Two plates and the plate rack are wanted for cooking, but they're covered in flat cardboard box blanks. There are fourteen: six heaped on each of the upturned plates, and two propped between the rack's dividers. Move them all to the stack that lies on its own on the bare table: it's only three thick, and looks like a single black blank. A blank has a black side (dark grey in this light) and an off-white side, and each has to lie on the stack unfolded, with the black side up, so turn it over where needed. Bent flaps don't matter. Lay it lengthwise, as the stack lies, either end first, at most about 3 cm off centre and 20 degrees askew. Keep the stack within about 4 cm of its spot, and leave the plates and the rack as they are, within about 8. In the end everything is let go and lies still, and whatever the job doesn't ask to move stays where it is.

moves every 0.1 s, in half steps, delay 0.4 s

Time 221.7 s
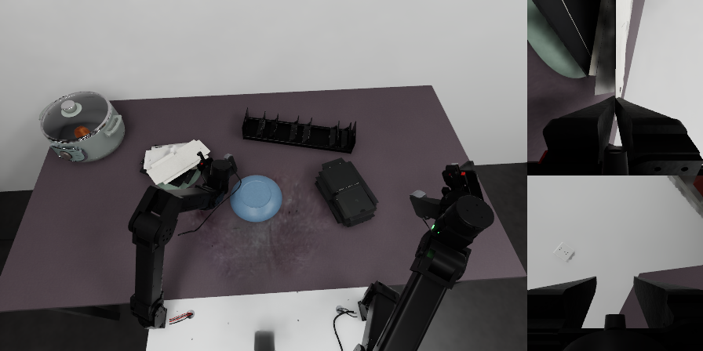C560 R621642336557505582551576460044 L446731402456535583478406527001

L498476498
L498490498
hold
hold
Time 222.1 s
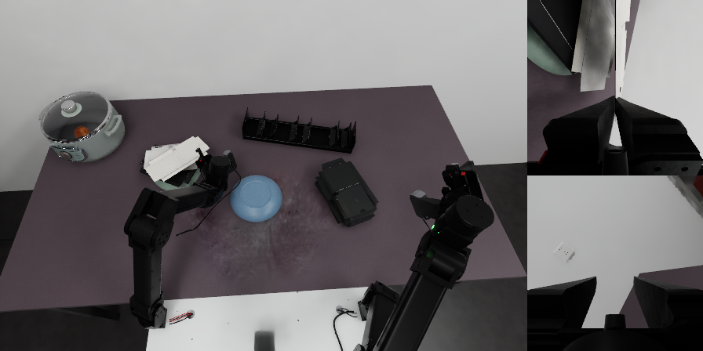C560 R621642336557505582551576460044 L446724402456534583478406527001

hold
hold
hold
hold
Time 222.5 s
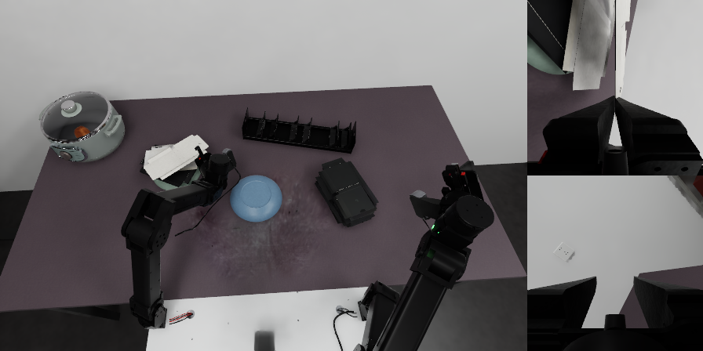C560 R621642336557505582551576460044 L445724402456535583478406527001

hold
hold
hold
L529466520507504484500
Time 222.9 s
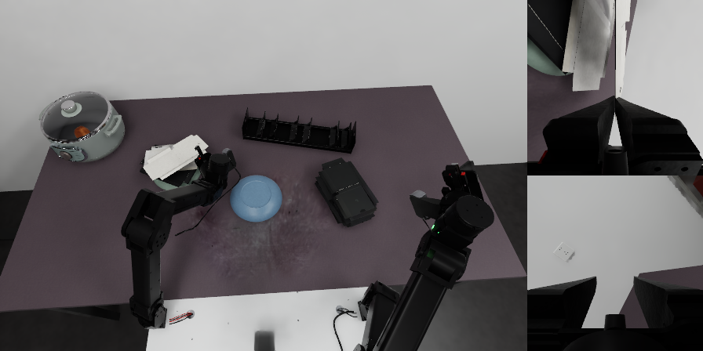C560 R621642336557505582551576460044 L445723402456534583478406527001

L557432538512506469500
L575410542515508459500
L574412534513508457500
L568416523509508459500
L565416519507508458500
L561422511507508456500
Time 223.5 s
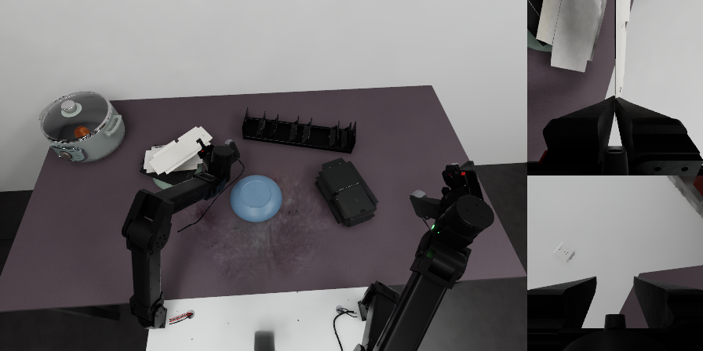C560 R621642336557505582551576460044 L454711408463534586464409520001

L562430505507508456500
L560442501503508456500
L562448499503508454500
L561462495501508456500
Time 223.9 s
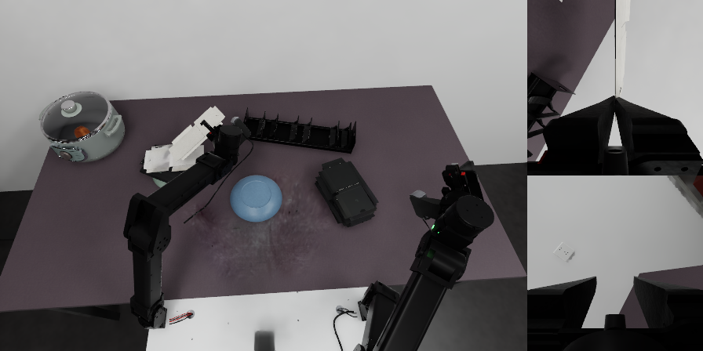C560 R621642336557505582551576460044 L466693413476535591442420515001

L561470495499508456500
L561474495499508456500
L561476493497508456500
L563482491495508456500
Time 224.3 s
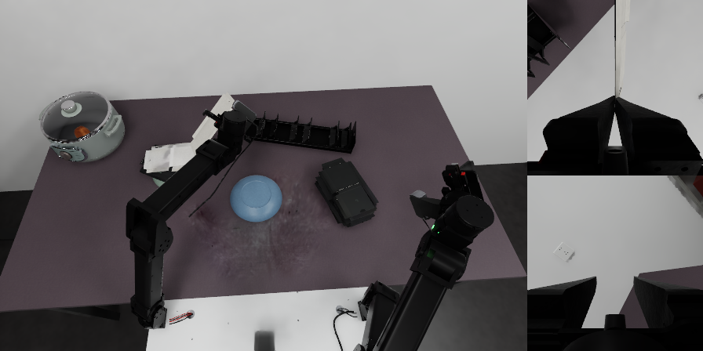C560 R621642336557505582551576460044 L477681412490536593422439515001

L563486491495508456500
L563490491495508456500
L563490491493508455500
L565492489491508455500
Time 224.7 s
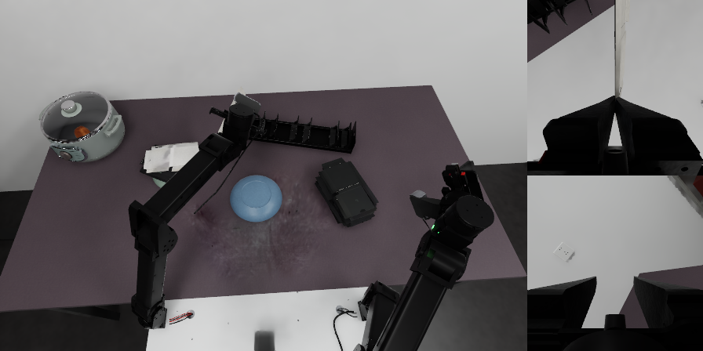C560 R621642336557505582551576460044 L488674411504536593409464518001

L565494487491510455500
L565498485489510457500
L565500487487510457500
L565500485487508457500
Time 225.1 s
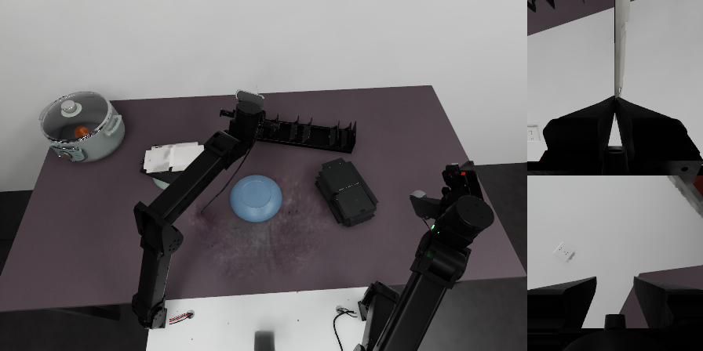C560 R621642336557505582551576460044 L500670409518536592403492522001

L565504483485510457500
L565508483483510459500
L565508483483510459500
L566512481483510459500
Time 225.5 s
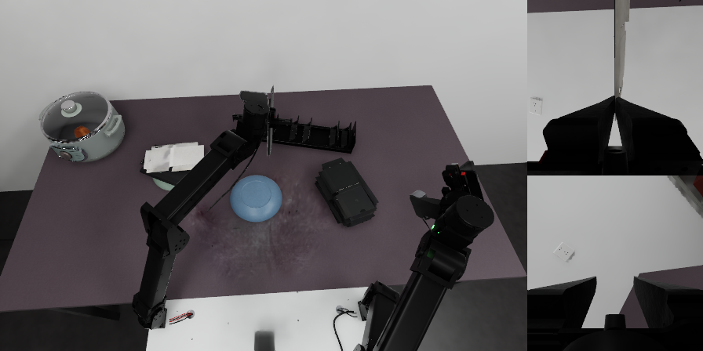C560 R621642336557505582551576460044 L512669406532534588406520526001

L568514481483510459500
L570518481481510460500
L570524481479512462500
L570532481477512462500
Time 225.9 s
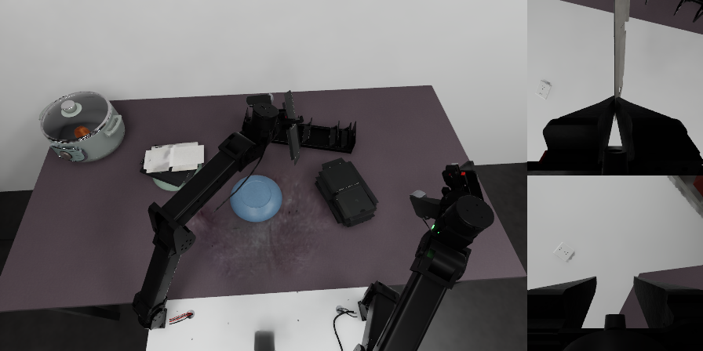C560 R621642336557505582551576460044 L523670402545533583416547527001

L570532481477512460500
L568540481479510464500
L566550479478512466500
L547542485484508477500
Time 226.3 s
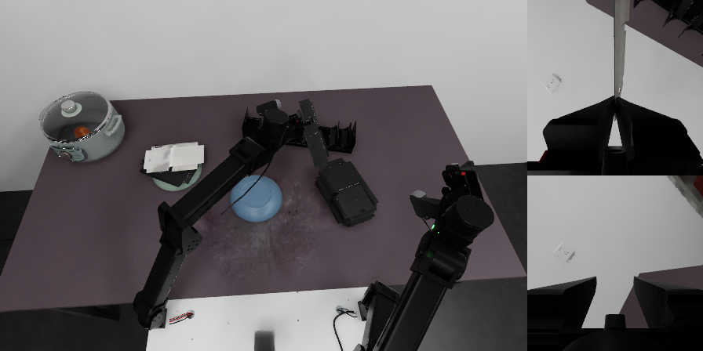C560 R621642336557505582551576460044 L536673398557531576432569523001

L541546487484508479500
L543552485484508479500
L545558485484510479500
L546566477481512481500
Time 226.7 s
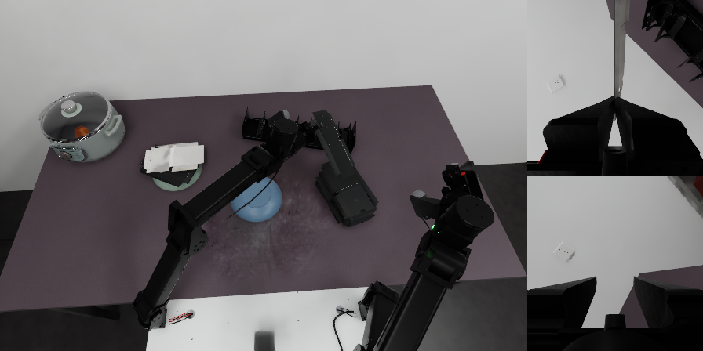C560 R621642336557505582551576460044 L547681394567529568449585515001

L544564475482510479500
L542560477482510479500
L536566475481510481500
L532570472481510483500
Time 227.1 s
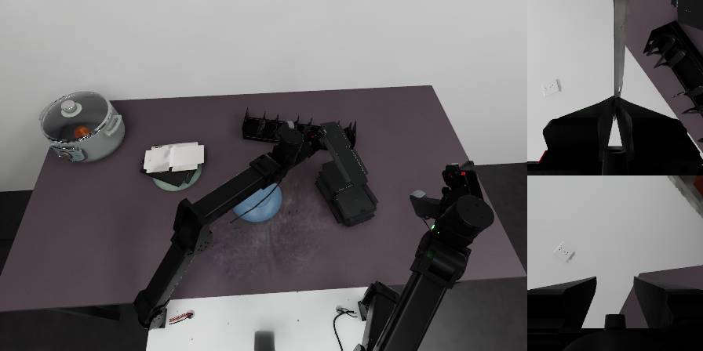C560 R621642336557505582551576460044 L554690392573527563461592507001

L528566474483508483500
L516564479491506487500
L503558486496506494500
L496550494
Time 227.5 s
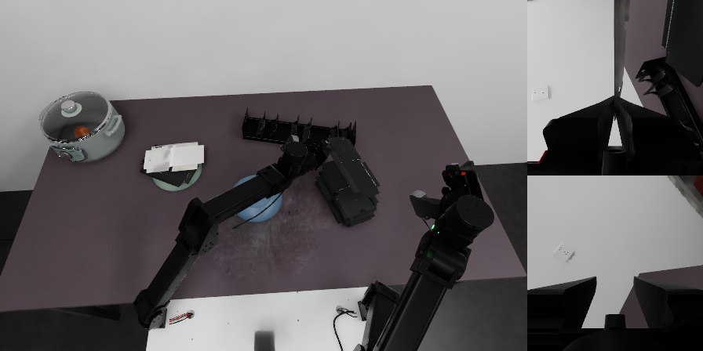C560 R621642336557505582551576460044 L560702387579525556473596496001

L496538494500504498500
L494532498
L494530498
L494528498
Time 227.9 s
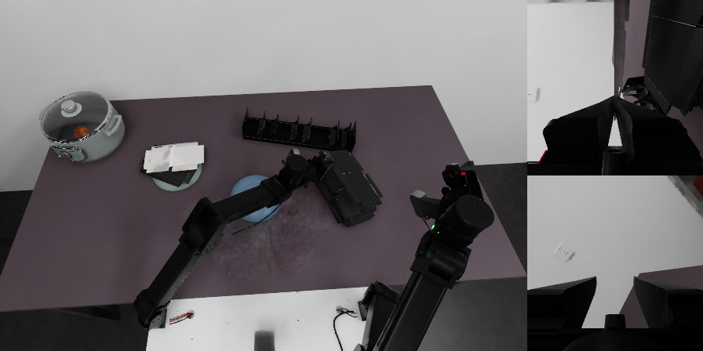C560 R621642336557505582551576460044 L562712383582523553478597491001

L496528498
L496526498
L494526498
L494526498
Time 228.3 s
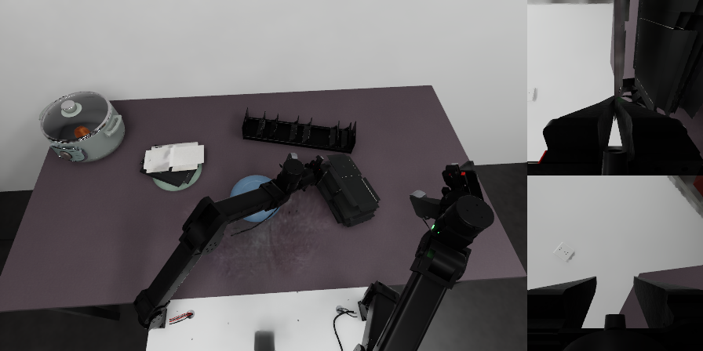C560 R621642336557505582551576460044 L560716383582523552479597491001

L496520498
L498516498
L500512500
L500512500
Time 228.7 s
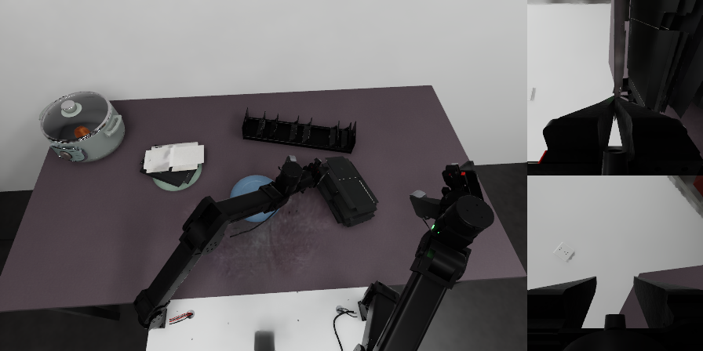C560 R621642336557505582551576460044 L560719382582523552479597491001

L500512498
L500512498
L500510498
L500510500
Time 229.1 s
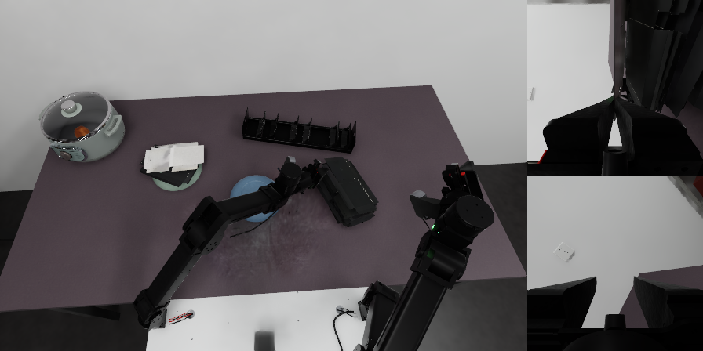C560 R621642336557505582551576460044 L559720382582522552479597491001

L498508500
L498504500
hold
hold
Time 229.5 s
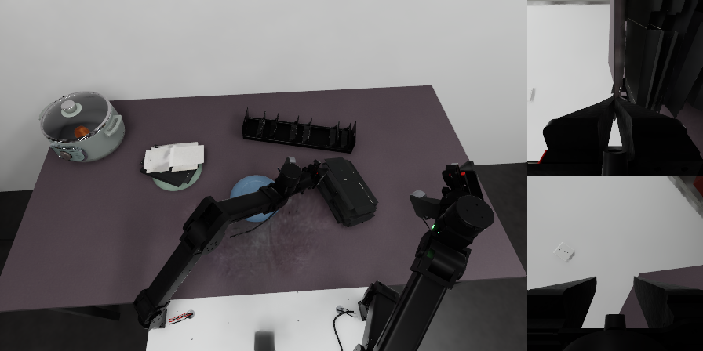C560 R621642336557505582551576460044 L559720382583522552479597492001

hold
L500500500495498514540
L500500500490498529540
L482494495487498533533
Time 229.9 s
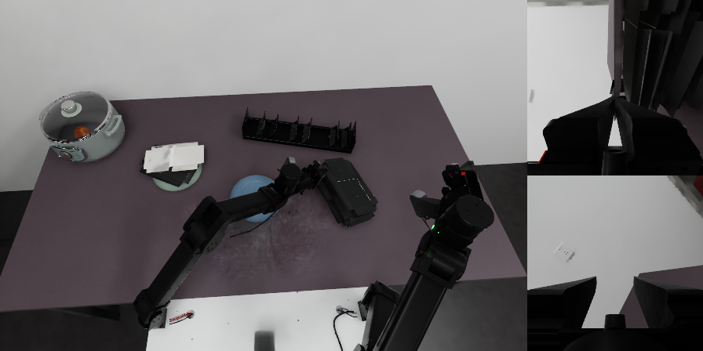C560 R621642336557505582551576460044 L559721382583523552479597492001

L467486487490500529514
L473490492495498518500
L477470492497498512500
L473446490497498510500
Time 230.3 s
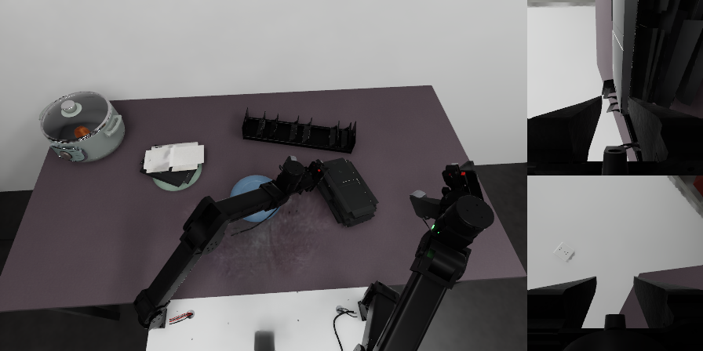C560 R621642336557505582551576460044 L558722382579537550465593486040

L479452492498498506500
L490470501
L496496504
L498502504
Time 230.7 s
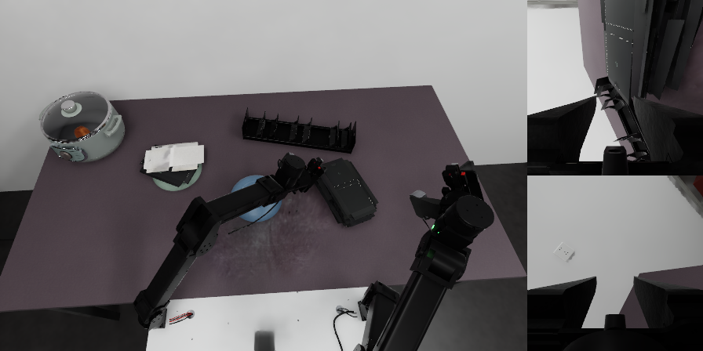C560 R621642336557505582551576460044 L554717379575546547456588483044

L500496504
L500494504
L500496504
hold
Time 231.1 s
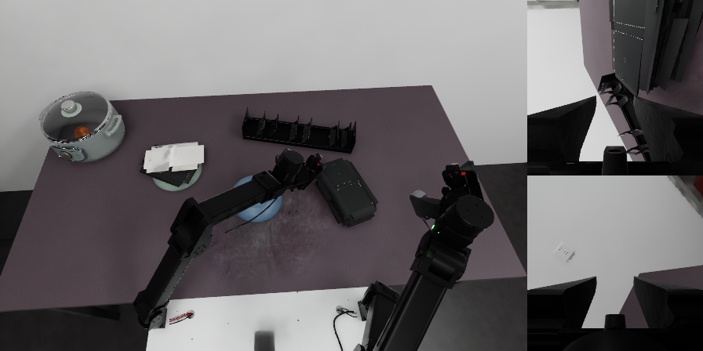C560 R621642336557505582551576460044 L553714378575547547455588483044

hold
hold
hold
L469500506500490500514
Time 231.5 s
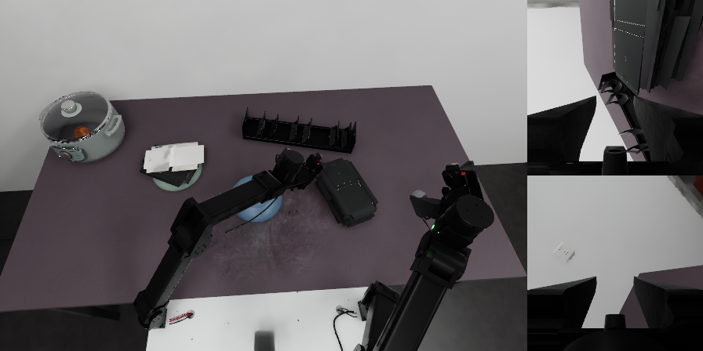C560 R621642336557505582551576460044 L553713379574546548456588483044

L439500513500480498514
L426494521502472498508
L426488523502472496500
L424490518502472496500
L427494515502474496500
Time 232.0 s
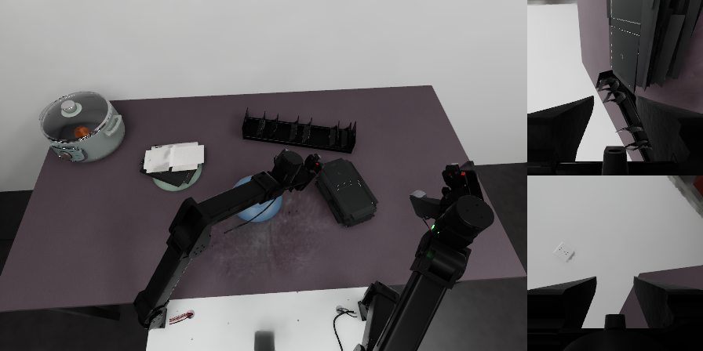C560 R621642336557505582551576460044 L547715379571548551455587480056

L424496518502472496500
L422498518502472496500
L425498516502472496500
L425500516502474496500
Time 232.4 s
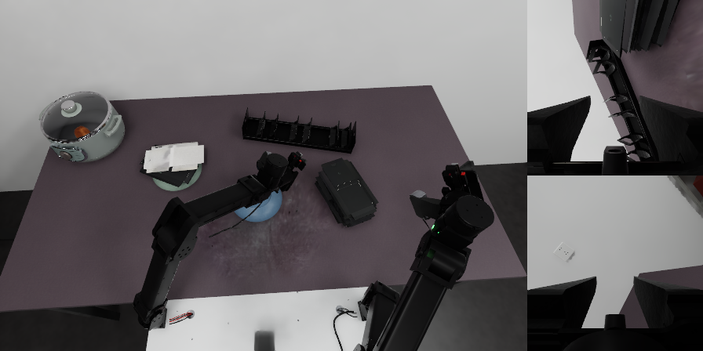C560 R621642336557505582551576460044 L533714383561547564460588473057

L425502514502474498500
L425502514502474498500
L425504514502472498500
L425506514502472496500
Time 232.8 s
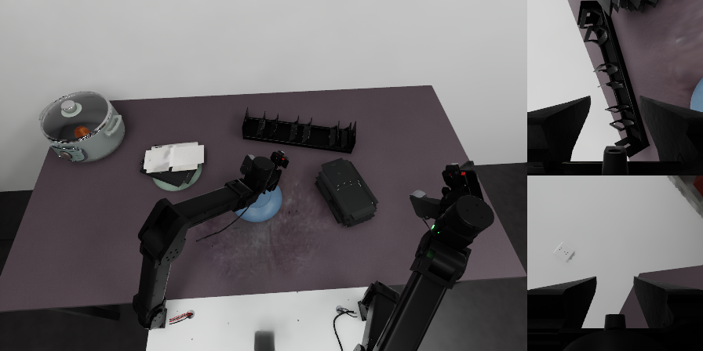C560 R621642336557505582551576460044 L519715386549546574466588467057

L425508514502474496500
L425508514502474498500
L423508514502472498500
L425510512502474498500
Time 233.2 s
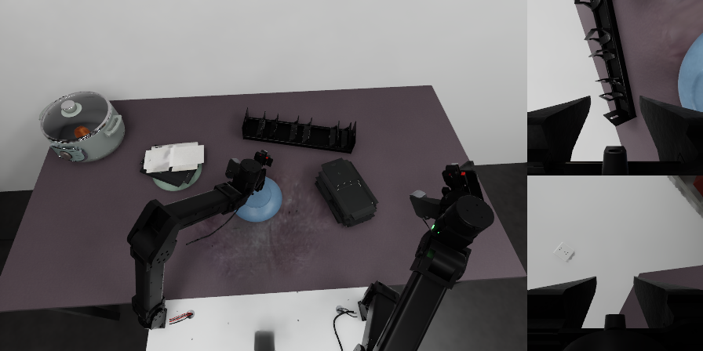C560 R621642336557505582551576460044 L504717389536546581473588462057

L425512512500474498500
L425514512502474498500
L427514513502474498500
L425516512502474498500
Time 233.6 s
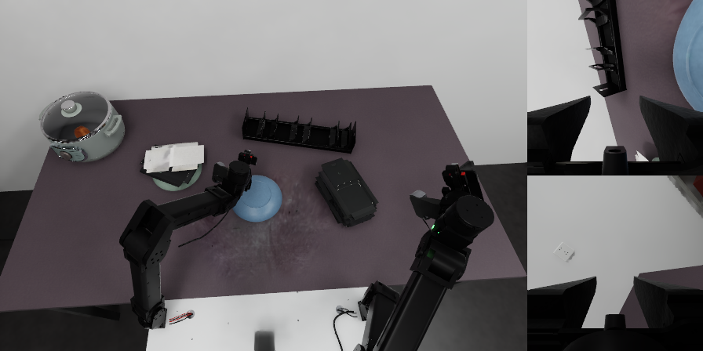C560 R621642336557505582551576460044 L490720392521546586480589458057

L425518510502474498500
L425522510500474498500
L427524511500474498500
L427524509500474498500
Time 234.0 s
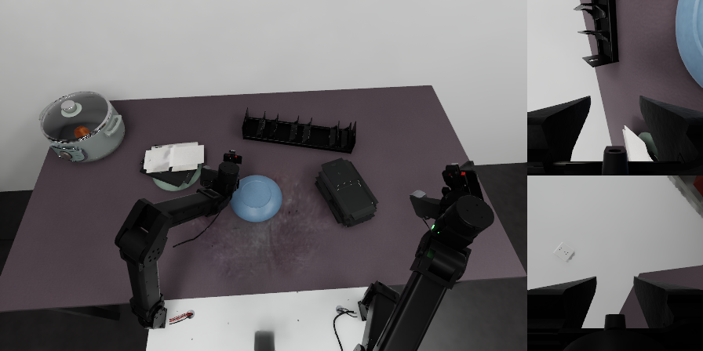C560 R621642336557505582551576460044 L474724395505545589488589456057

L431522507500476498500
L456514505502484500500
L464512503502488500500
L466514501500488500500
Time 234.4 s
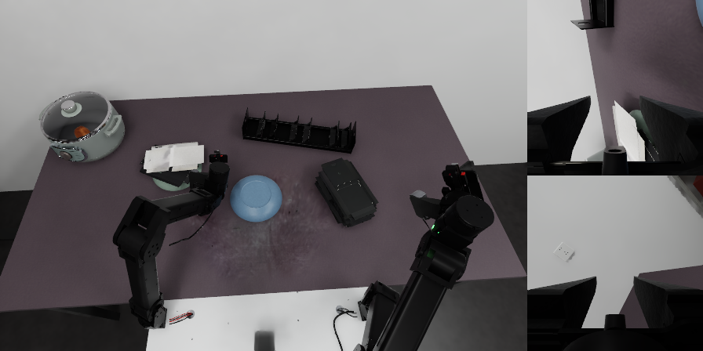C560 R621642336557505582551576460044 L462728397492545589496589454057

L466514501500488500500
L470512500500490500500
L476508500500492500500
L480508499500492500500
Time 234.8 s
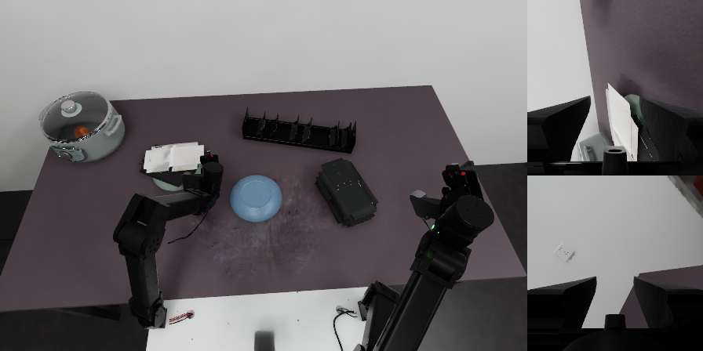C560 R621642336557505582551576460044 L454731399484545588500589455057

L482508499500494500500
L484506499500494500500
L482506499
L484506499500494500500
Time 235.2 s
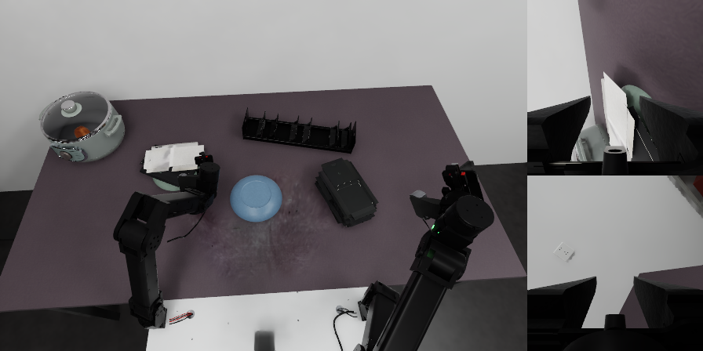C560 R621642336557505582551576460044 L450732399479545587503589455057

L490504497
L496502498
hold
hold
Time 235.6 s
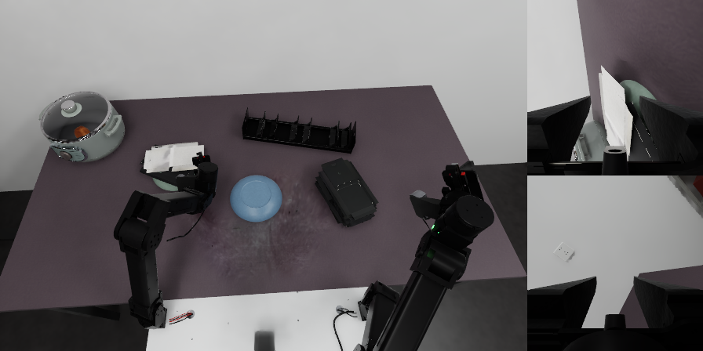C560 R621642336557505582551576460044 L447734400476545586505589455057

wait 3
L499504516
L497506534
L493506546
L491504545
L496504528
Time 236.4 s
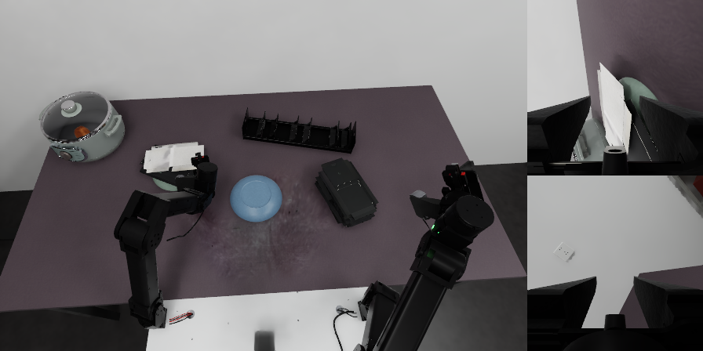C560 R621642336557505582551576460044 L447734401475544586505589455057

L501506508
L506502498504504502483
L506496496510504503483
L504492494514504501470
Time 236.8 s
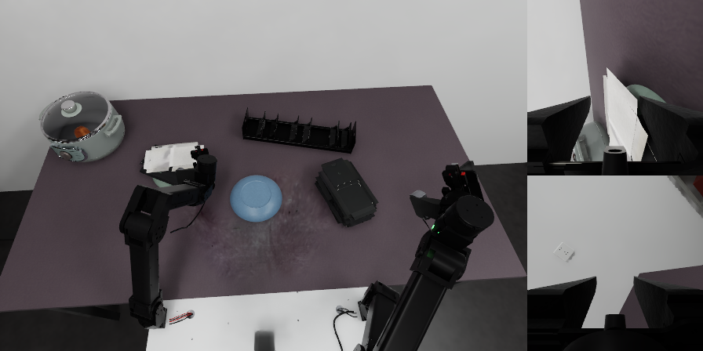C560 R621642336557505582551576460044 L445734409474544586506590456057

L503488492516502501478
L503484492518500503468
L501482492518500503478
L500488494512500503492
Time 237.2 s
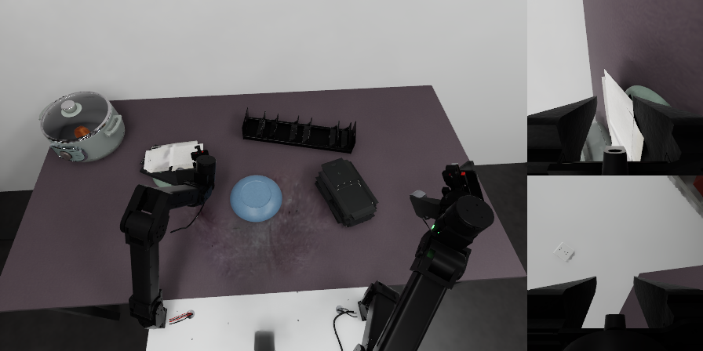C560 R621642336557505582551576460044 L445734408475540588505591460032

L500496498
L500482500
L500468500
L500458500
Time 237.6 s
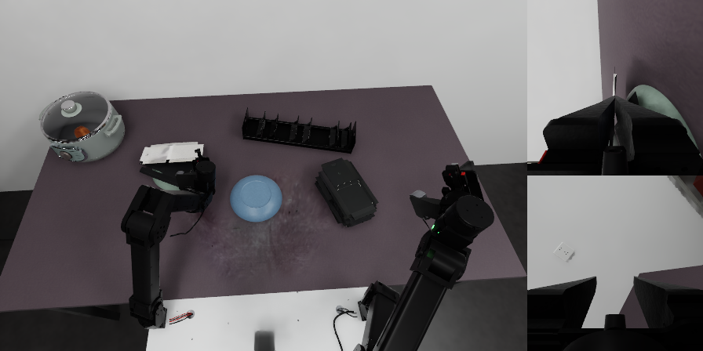C560 R621642336557505582551576460044 L445731406475531592504595469001

L502456500
L514474497495512514500
L526488496492522525500
L538496497489530533500
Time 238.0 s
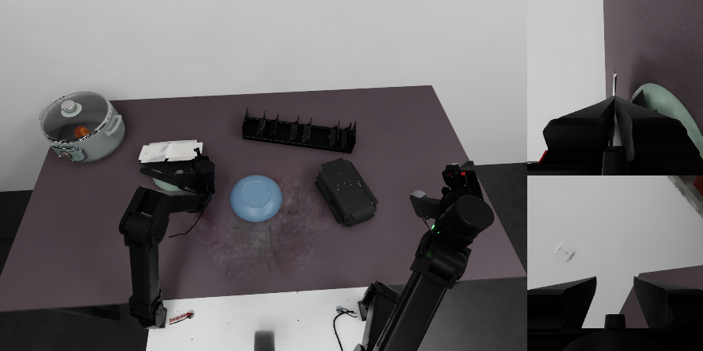C560 R621642336557505582551576460044 L445726406475530592504595470001

L544498495491534535500
L546498495493534536500
L546496495495534536500
L544492497497530534500
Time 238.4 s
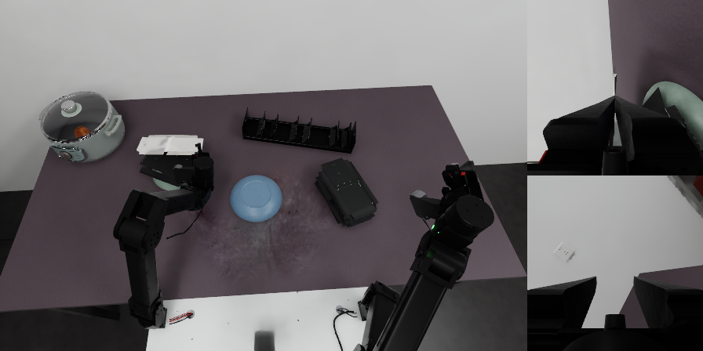C560 R621642336557505582551576460044 L448723406480530593490594467001

L538492499500526530500
L532492498500522524500
L522492500501516514500
L518492501501512510500
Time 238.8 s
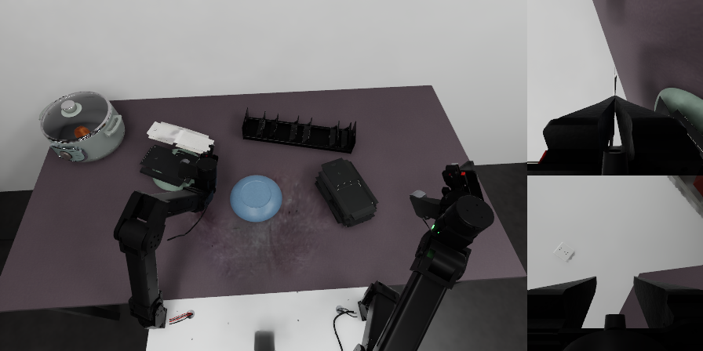C560 R621642336557505582551576460044 L456723405492532595464588468001

L518490501501512512500
L520490501501514512500
L522492502501514512500
L524494502501514512500
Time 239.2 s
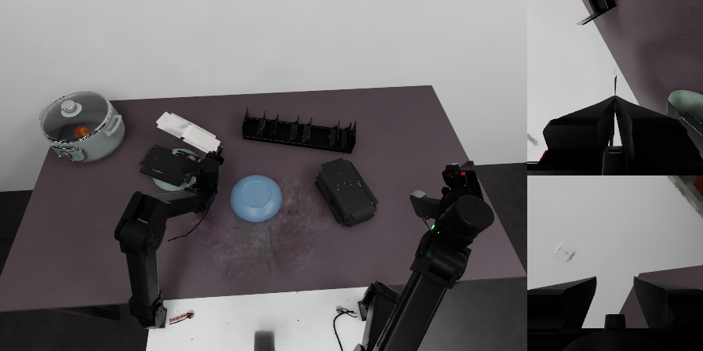C560 R621642336557505582551576460044 L460723404497532595452583471001

L518494501501512510500
L512496501502508506500
L508498501502506504500
L506496500
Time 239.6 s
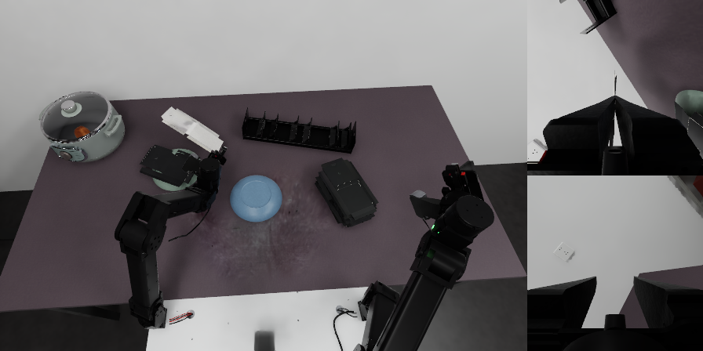C560 R621642336557505582551576460044 L463722405502531595444579475001

L506496500
L506496500
L504496500
hold
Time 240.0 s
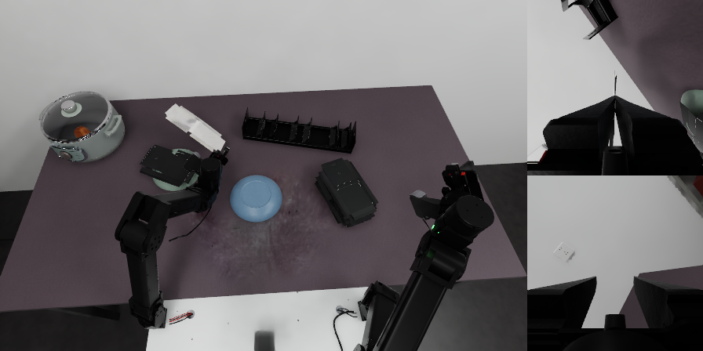C560 R621642336557505582551576460044 L464722404503531595441577476001

hold
hold
hold
hold
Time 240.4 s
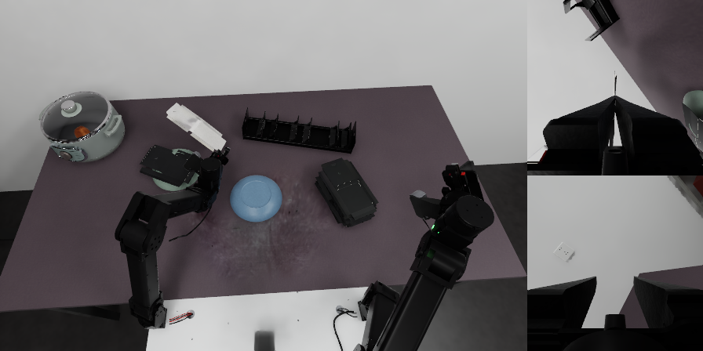C560 R621642336557505582551576460044 L464721405504531595441577477001

L520494500509506511500
L538486499518514523500
L548482498524516530500
L548482496526516534500
L546480495528516534500
L544482495528516534500
L546482495528516534500
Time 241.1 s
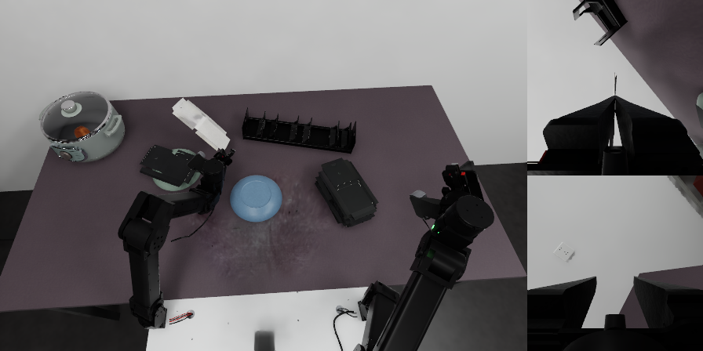C560 R621642336557505582551576460044 L472719404510521597430571492001

L548482496526516534500
L550480496528516532500
L553480494528518532500
L551484494528518532500
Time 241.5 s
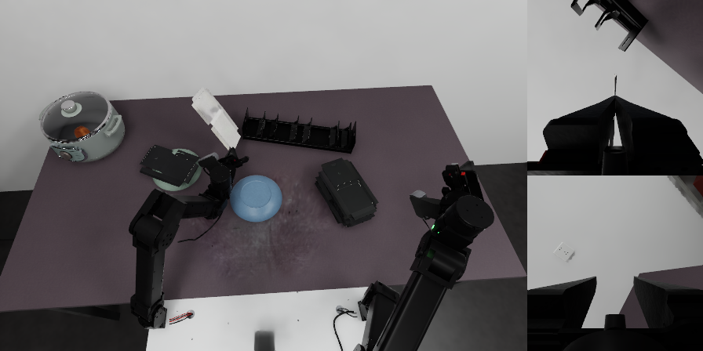C560 R621642336557505582551576460044 L479717403515509598418556508001

L551484494528518534500
L553484494528518534500
L553486494528516534500
L555488494526518532500
